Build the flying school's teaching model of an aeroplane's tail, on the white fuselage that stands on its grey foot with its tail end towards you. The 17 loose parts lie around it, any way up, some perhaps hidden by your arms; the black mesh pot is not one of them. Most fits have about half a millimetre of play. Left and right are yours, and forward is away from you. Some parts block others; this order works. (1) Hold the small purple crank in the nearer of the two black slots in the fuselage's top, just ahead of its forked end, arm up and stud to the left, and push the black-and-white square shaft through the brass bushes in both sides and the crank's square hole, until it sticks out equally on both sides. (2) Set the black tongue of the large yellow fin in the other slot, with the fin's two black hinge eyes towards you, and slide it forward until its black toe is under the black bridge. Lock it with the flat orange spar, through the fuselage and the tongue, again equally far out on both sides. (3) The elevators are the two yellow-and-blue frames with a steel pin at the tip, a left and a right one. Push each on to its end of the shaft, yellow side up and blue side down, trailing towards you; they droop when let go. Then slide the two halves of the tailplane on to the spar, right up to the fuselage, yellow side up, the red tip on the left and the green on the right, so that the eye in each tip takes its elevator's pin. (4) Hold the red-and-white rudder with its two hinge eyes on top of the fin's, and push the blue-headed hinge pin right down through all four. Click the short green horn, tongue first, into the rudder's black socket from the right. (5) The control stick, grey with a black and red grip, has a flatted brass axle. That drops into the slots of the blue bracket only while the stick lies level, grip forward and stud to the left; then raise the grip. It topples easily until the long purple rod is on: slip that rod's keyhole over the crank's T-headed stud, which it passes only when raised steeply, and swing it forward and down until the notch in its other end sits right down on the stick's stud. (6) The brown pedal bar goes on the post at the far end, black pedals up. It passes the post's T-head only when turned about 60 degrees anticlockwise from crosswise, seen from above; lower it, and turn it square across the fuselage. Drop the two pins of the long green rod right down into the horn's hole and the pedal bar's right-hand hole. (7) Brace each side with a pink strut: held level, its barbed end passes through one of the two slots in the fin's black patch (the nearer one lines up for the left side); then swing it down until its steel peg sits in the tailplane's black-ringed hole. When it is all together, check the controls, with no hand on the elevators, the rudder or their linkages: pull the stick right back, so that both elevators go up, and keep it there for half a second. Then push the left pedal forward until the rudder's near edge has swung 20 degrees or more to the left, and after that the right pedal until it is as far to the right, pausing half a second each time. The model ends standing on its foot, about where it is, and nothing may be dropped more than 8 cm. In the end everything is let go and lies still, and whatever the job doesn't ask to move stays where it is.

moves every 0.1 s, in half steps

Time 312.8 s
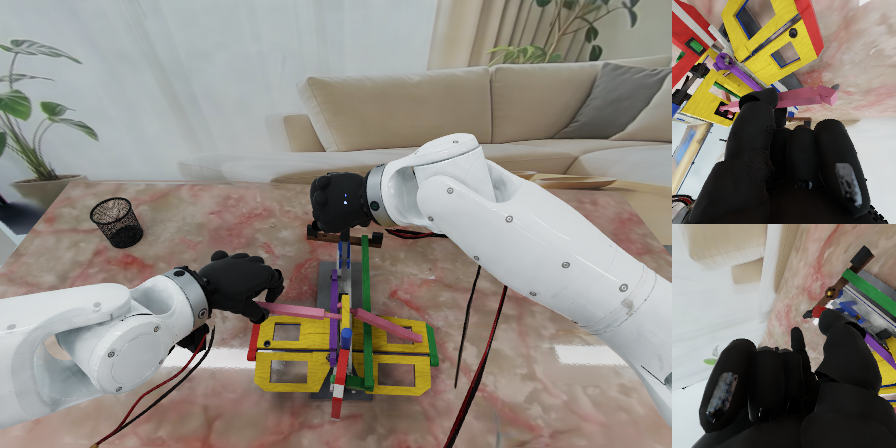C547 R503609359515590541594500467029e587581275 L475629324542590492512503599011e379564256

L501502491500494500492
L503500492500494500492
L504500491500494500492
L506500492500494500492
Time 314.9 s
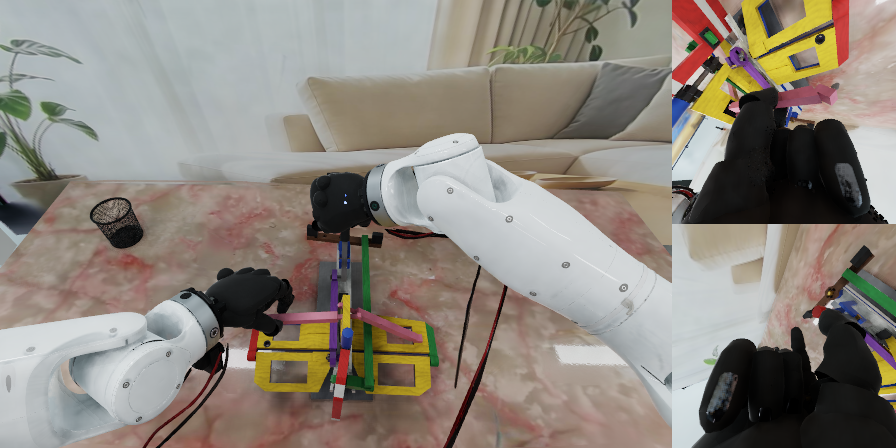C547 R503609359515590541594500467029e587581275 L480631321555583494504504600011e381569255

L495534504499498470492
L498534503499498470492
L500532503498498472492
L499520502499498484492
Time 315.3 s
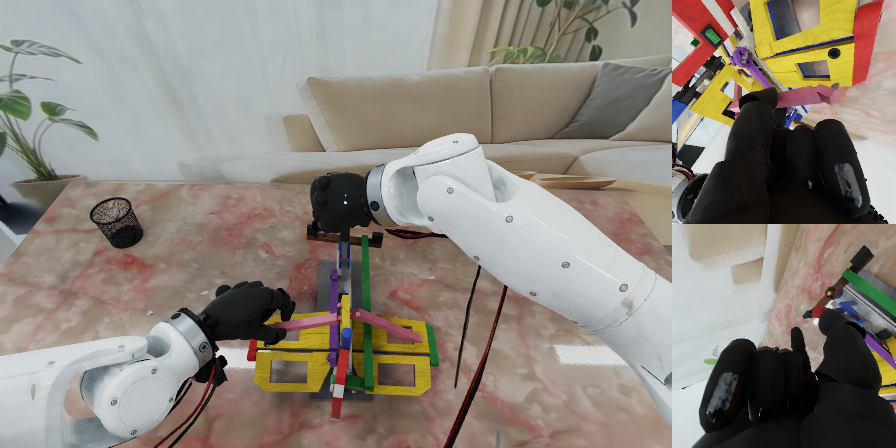C547 R503609359515590541594500467029e587581275 L481637320571570494505504600011e381573253

L500516503500498486492
L507514505501500481492
L502518504498500482492
L499512504498498489492
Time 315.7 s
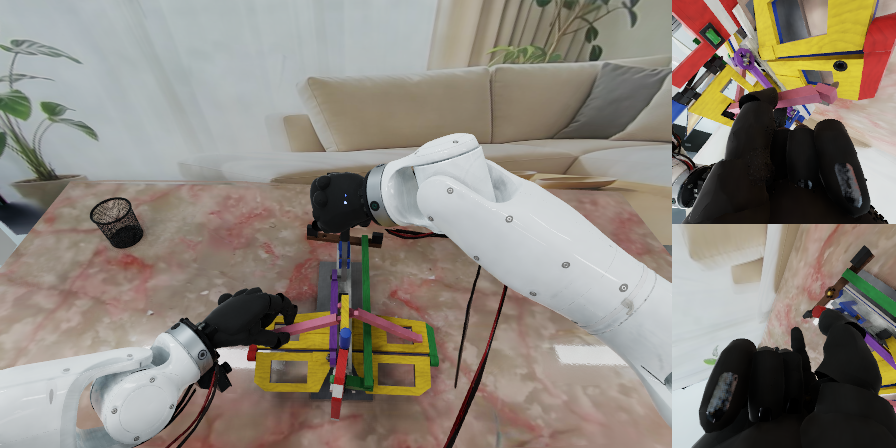C547 R503609359515590541594500467029e587581275 L482640320579561493505504600011e383576253

L502510504500498490492
L507508505500500486492
L505512503500500486492
L502510504501500488492
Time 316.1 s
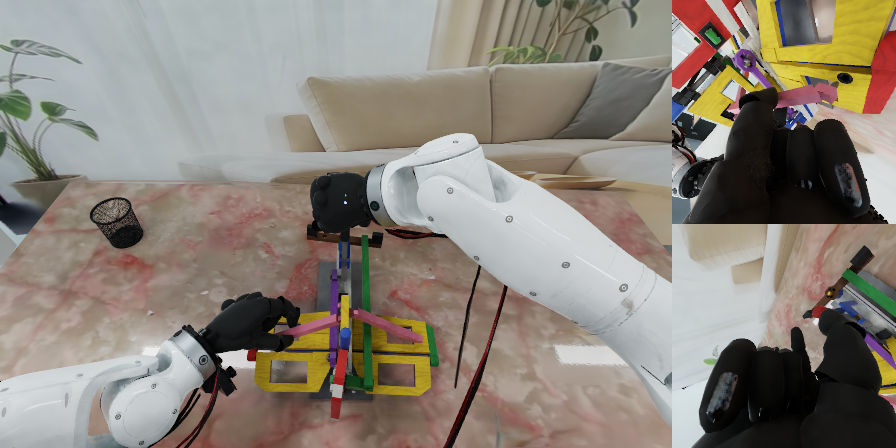C547 R503609359515590541594500467029e587581275 L483642320584553493506503600011e385579254

L499506504
L499502504
L499500504
L498498503
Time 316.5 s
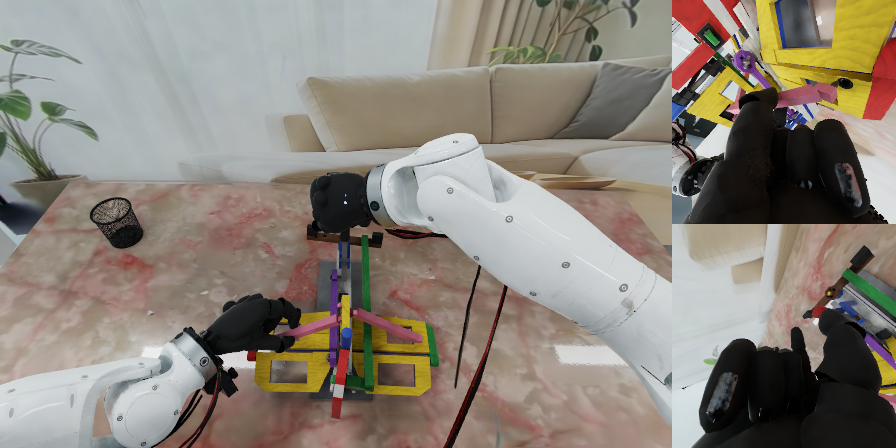C547 R503609359515590541594500467029e587581275 L483643321585552493506503600011e385580254

L498498503
L498498503
L498498503
L498498503
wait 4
L496500502500500503492
L492500501501502506492
L494500501
hold
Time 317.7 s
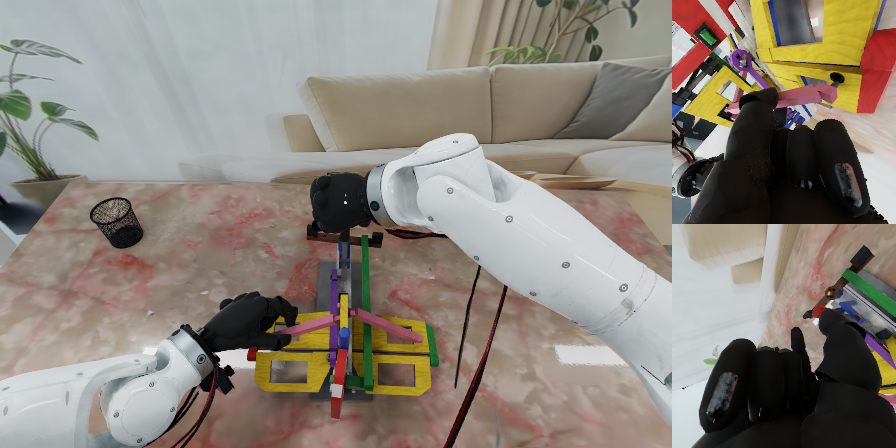C547 R503609359515590541594500467029e587581275 L482643321584554493506503600011e385579254

hold
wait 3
L502502497500500497492
L502506497497498493492
L501510498497498493492
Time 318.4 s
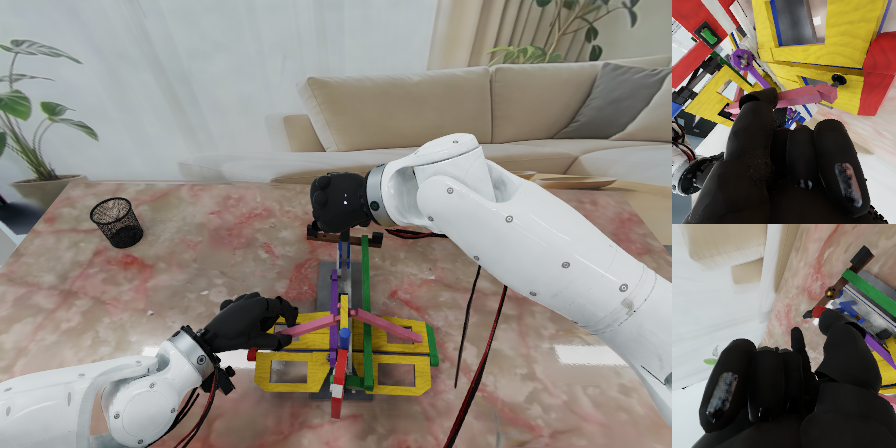C547 R503609359515590541594500467029e587581275 L482643321585552493506503600011e385580254

L498510499499500494492
L496512499500500493492
L496514499499500492492
L498510499
